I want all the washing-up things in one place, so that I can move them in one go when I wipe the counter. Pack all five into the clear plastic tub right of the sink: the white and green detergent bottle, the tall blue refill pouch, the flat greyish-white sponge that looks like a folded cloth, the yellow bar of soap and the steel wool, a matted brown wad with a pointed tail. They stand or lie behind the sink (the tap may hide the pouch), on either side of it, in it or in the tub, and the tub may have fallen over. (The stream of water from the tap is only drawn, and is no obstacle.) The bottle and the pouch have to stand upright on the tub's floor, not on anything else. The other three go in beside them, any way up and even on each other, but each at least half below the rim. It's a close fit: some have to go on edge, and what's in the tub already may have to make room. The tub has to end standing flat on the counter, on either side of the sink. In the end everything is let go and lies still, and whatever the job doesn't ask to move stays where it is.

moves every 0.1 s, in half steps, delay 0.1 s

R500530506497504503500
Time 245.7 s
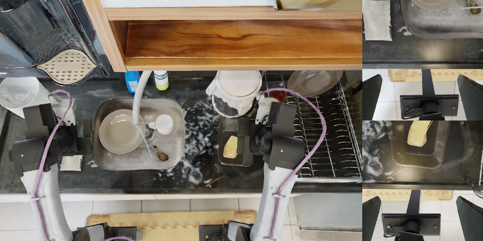C569 R552703311497589546600503502087 L416703310501588547600499500087

R497560511496510504500
R495578513493514507500
R496552504496512504500
R493546504498514504500
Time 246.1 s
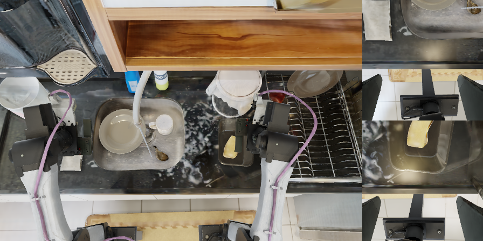C569 R552714313496591541600506498087 L416703310501588547600499500087

R493552510501514504500
R493568510497516506500
R494550506497514506500
R493550507497514506486
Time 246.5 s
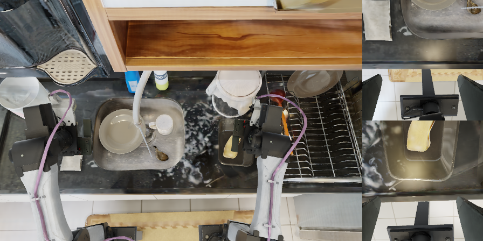C569 R552725315496592539599508491087 L416703310501588547600499500087

R493560513498514504486
R491572511496514504492
R493556507496512504500
R494548508496512504500
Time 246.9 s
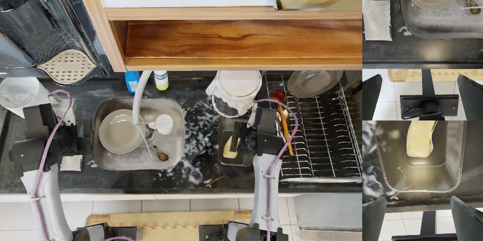C569 R551736316496592538598511485074 L416703310501588547600499500087

R497544511496512504500
R496544510494510503500
R496540507494508503500
R496532507497508503500
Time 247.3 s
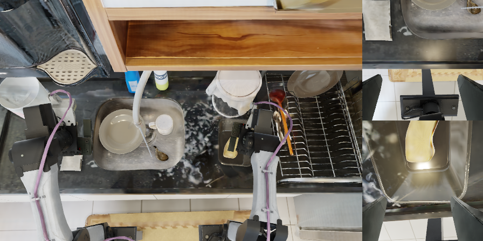C569 R551742318496593536597512481074 L416703310501588547600499500087

R497526506499506501500
R497522506499506501500
R497520506
R497520508
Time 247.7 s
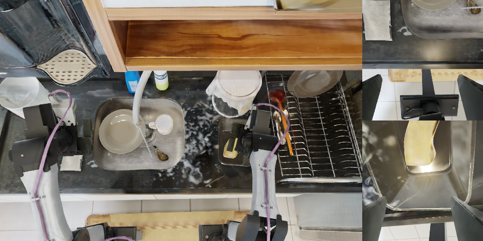C569 R550747318495594535597513478074 L416703310501588547600499500087

R497522506499504501500
R497518506
R497510503
R498506504
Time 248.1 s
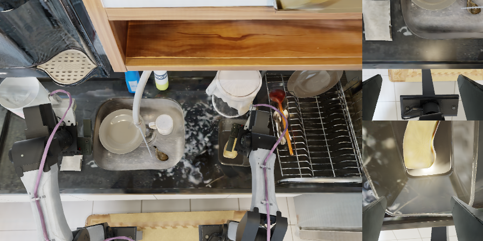C569 R550749319495594534596514476074 L416703310501588547600499500087

R498504504
R498504504
R497504503
R497504503
hold
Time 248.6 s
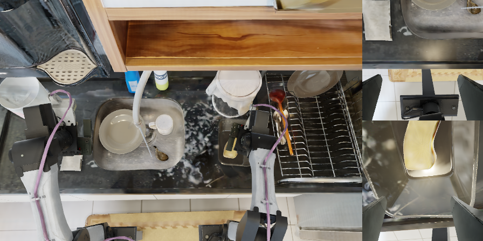C569 R550750319495594534596514476074 L416703310501588547600499500087

hold
hold
hold
R500524511
R500550523500498497500
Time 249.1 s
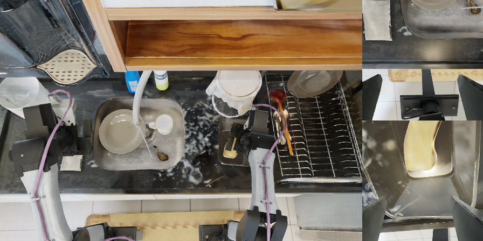C569 R550750319495594534596514476074 L416703310501588547600499500087

R498570524
R500574520496496496500
R500548511
R501538510
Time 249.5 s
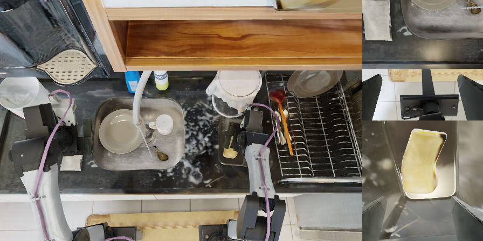C569 R550761324496594535597512477074 L416703310501588547600499500087

R501534516
R501538516500498497500
R498534507
R500526506
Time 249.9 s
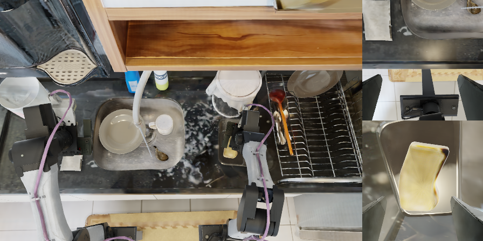C569 R550767327497593536597512478074 L416703310501588547600499500087

R501520507
R501520504
R500518503
R500516503
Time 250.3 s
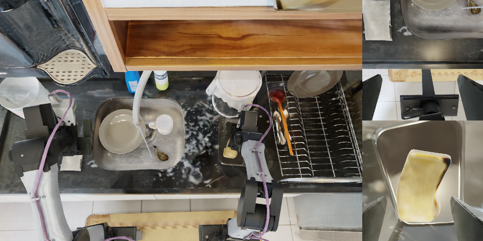C569 R550771328498593535597511478074 L416703310501588547600499500087

R500516506
R501516504
R500512503
R501508499
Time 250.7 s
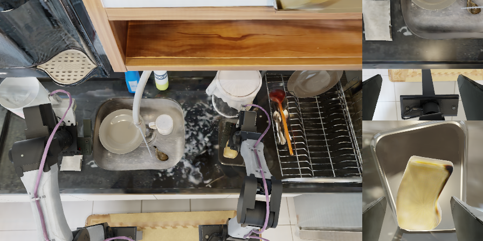C569 R550773329498593536597511478073 L416703310501588547600499500087

R500506497497498500460
R500506497497498500460
R500504497499498501460
R500504497499498501460
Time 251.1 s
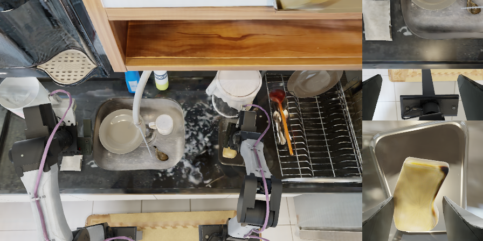C569 R550774330498593536597511478055 L416703310501588547600499500087

R500504497499500501460
R500500500500500500460
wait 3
R500464500
R500428500
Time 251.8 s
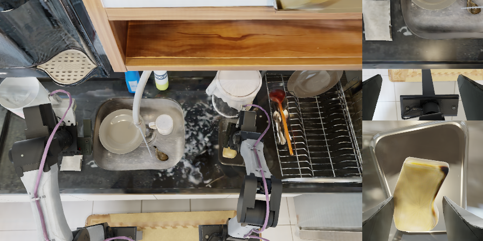C569 R550774329498594535597511478055 L416703310501588547600499500087

R501394507
R504362533517500498490
R498338541527498493490
R491334534528496492490
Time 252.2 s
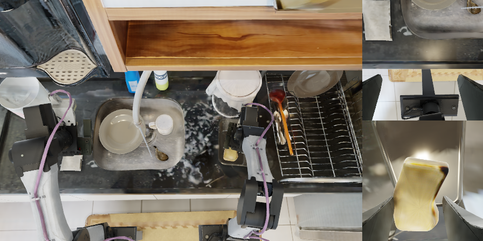C569 R549764325497596526597510477055 L416703310501588547600499500087

R460350510526490486490
R438364493526486481490
R424402484523488484490
R427430487523492489490
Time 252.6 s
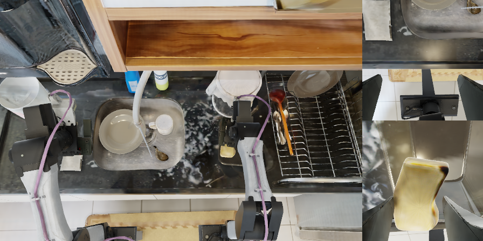C569 R541747324499595531599505487055 L416703310501588547600499500087

R432454484517496492490
R455466485514502495490
R456486484513506499490
R452502482514510503490
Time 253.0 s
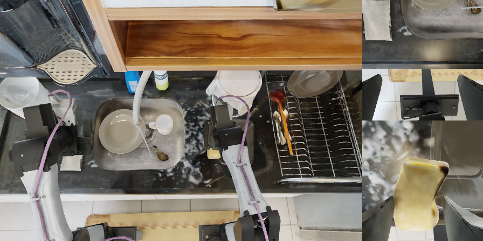C569 R529743321501593536600502494055 L416703310501588547600499500087

R437512483515508507490
R455502488513508507490
R469514488510514507490
R476530487508520509490
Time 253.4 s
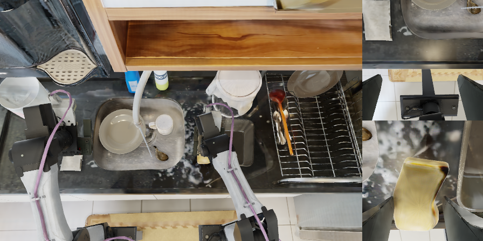C569 R519749318499592538600504494055 L416703310501588547600499500087

R474544481504522510490
R483526486504518507490
R487518493504518507490
R492518497504516504490
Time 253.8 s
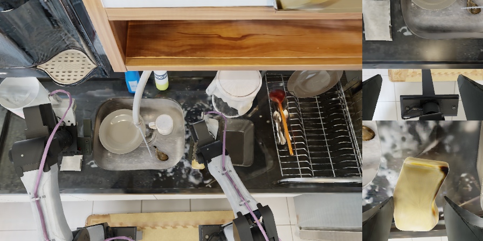C569 R516757315499593537599506488055 L416703310501588547600499500087

R493522493501516504490
R494522494501514504490
R497518497500512503490
R496512498501510501490
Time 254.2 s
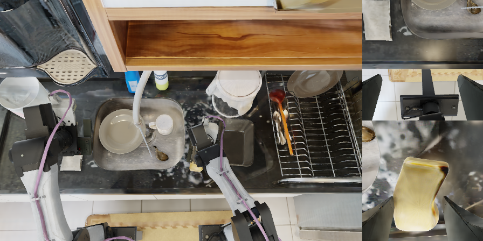C569 R514762313499593536598509482055 L416703310501588547600499500087

R496510501501508501490
R496508501503508503490
R497508500501508501490
R497508500501506501490
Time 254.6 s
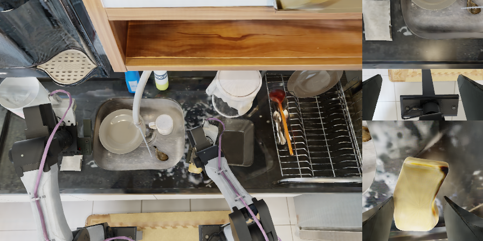C569 R514766312499594534597509478055 L416703310501588547600499500087

R497504503504506502490
R497498503
R498494504
R498490507
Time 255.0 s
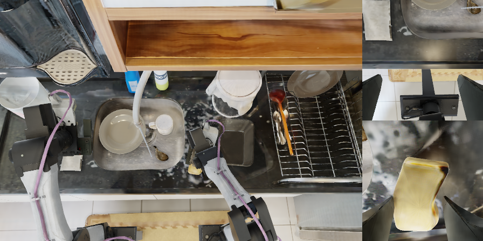C569 R514768311499594534597509477055 L416703310501588547600499500087

R498490507
R498490507
R500490506
R500490506
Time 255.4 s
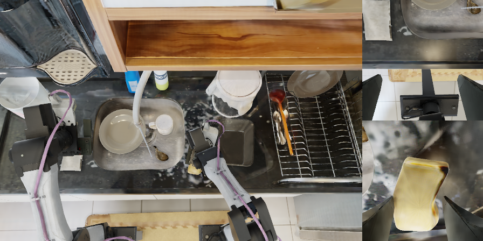C569 R513768312500594534597509476055 L416703310501588547600499500087

R500490506
R498490504
R498490504
R498492504
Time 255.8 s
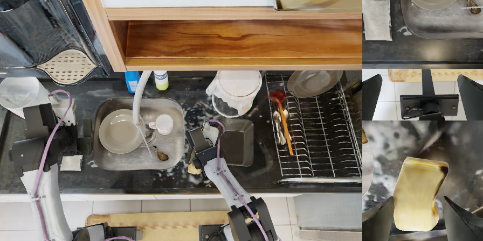C569 R514768312500594535596509475055 L416703310501588547600499500087

R500494503
hold
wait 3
R499510501
R500520503
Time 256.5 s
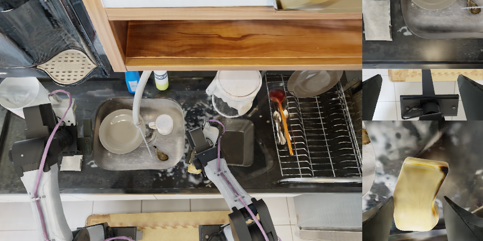C569 R513767312500593536596510475055 L416703310501588547600499500087

R500528500497498500490
R506538489493498498490
R506538486492498497490
R506540483489498497490
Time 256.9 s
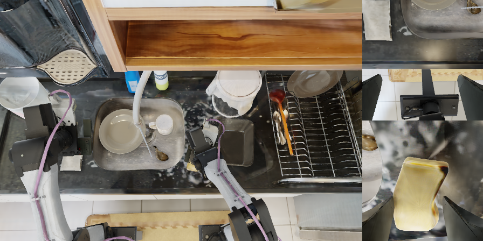C569 R512767315498592540596513476055 L416703310501588547600499500087

R506542486489498497490
R506544486489498497490
R506542483489498497490
R506536483489498497490
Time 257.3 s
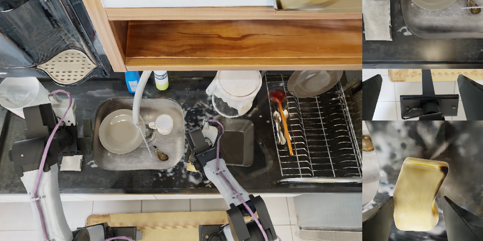C569 R512770315498592539596512476055 L416703310501588547600499500087

R506530483492498497490
R505528485492498497490
R506526483490498498490
R506524486492498497490
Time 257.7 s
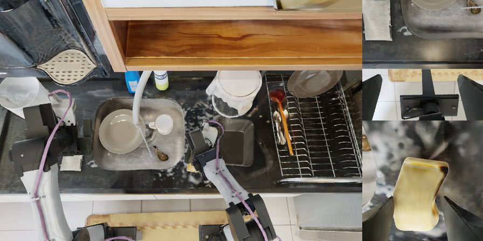C569 R513771314498592539596512476055 L416703310501588547600499500087

R506524486492498497490
R505520487492498497490
R503512492494498500490
R500506494
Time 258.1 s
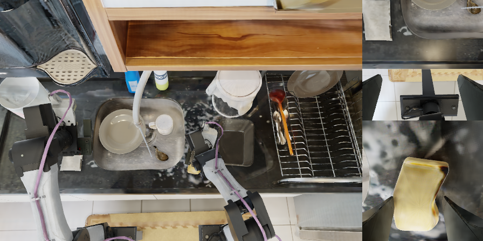C569 R513774313500593536597510476055 L416703310501588547600499500087

R499502496
hold
hold
hold
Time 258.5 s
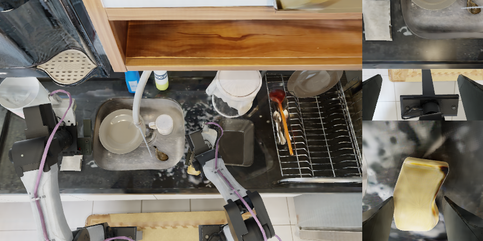C569 R513774312499594535597510477055 L416703310501588547600499500087

R500500500500500500526
R501500501500500500526
R501500501500500500522
hold
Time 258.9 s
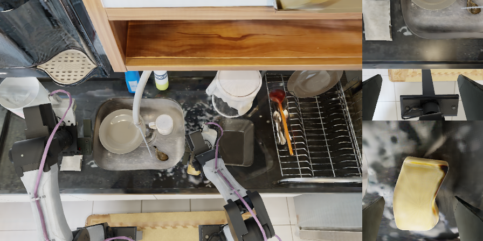C569 R513774312499594535597510477079 L416703310501588547600499500087

hold
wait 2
R500466489
R499432476
R483410483507494499500
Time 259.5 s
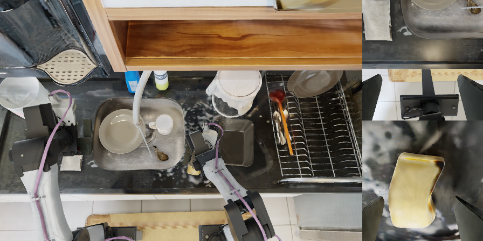C569 R515774309500595531597507476079 L416703310501588547600499500087

R462396512518488502500
R439422531520476498500
R431448538517468492500
R426474544513460488500
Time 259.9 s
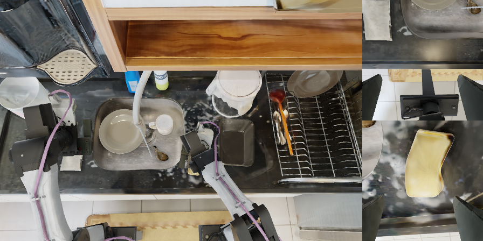C569 R509763308497594534599508485079 L416703310501588547600499500087

R427494542507456485500
R428508544505454487495
R427514548506452492495
R445506536506464494500
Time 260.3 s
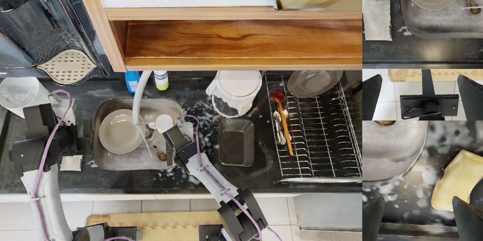C569 R498764314495594534600502508076 L416703310501588547600499500087

R444516531506462500488
R437524535506460506489
R443522530504464504494
R446532521503462506500
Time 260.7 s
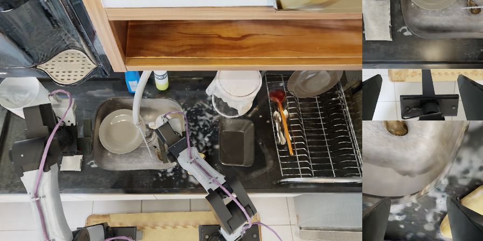C569 R491770319490594534597501525064 L416703310501588547600499500087

R439538526505458509500
R447532520504464507500
R456544512503460506500
R453550517508456509500
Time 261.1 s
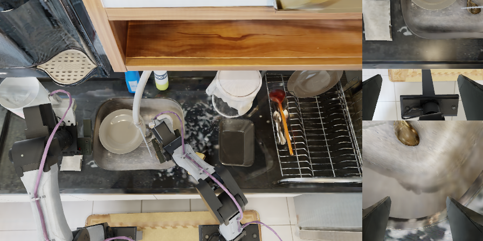C569 R485778323482593533591503542064 L416703310501588547600499500087

R464540509506464506500
R482562490500460500500
R485574490501456501500
R489584488503452500500
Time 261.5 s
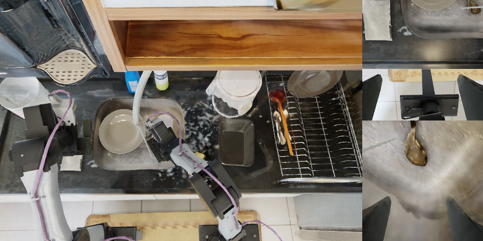C569 R480784327473590535583504555064 L416703310501588547600499500087

R496582482500454497500
R499566484500460497500
R499540490499472499500
R499532490500476500500
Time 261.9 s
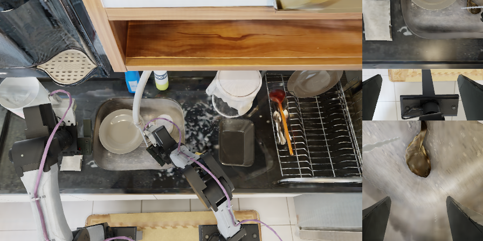C569 R478797326465589530568502573064 L416703310501588547600499500087

R497530494501480501500
R500534492500480500500
R502534487497484500500
R502530487497484500500
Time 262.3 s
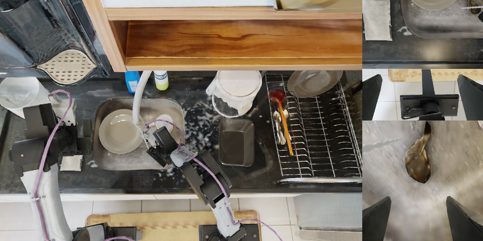C569 R478801327462588528561501579064 L416703310501588547600499500087

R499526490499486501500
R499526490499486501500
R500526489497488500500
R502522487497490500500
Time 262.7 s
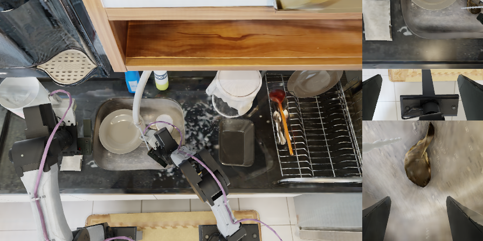C569 R478804327460588527556500583064 L416703310501588547600499500087

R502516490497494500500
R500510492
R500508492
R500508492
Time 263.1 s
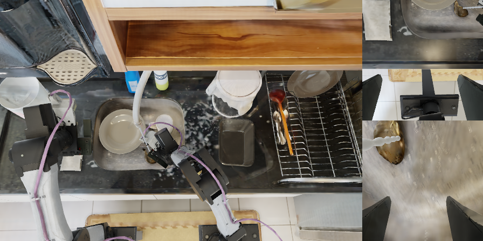C569 R478805327460588526553500585064 L416703310501588547600499500087

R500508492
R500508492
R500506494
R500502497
